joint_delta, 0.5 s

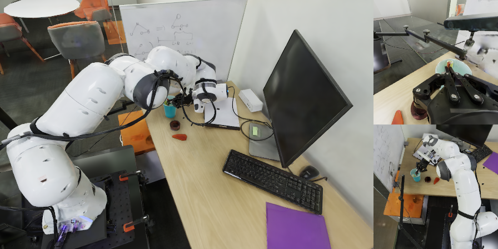R joints 25 56 0 -77 50 90 39, 448 442 123, -73 51 -46, 58 82 0, 7. Camera 265 -341 821, 24 62 -74, 95 -31 4

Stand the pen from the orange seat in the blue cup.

R500495500494501499501493
